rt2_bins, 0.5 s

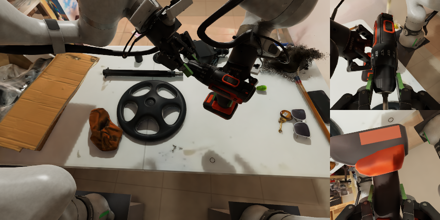R 360 -146 251, -71 33 -62, -57 -79 24, 47. L 414 -41 339, -47 -70 -53, -85 52 8, 42. Camera 73 3 699, 48 7 -88, 6 -100 -4

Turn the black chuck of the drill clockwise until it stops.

0 128 129 128 128 128 128 237 128 129 126 112 99 127 250
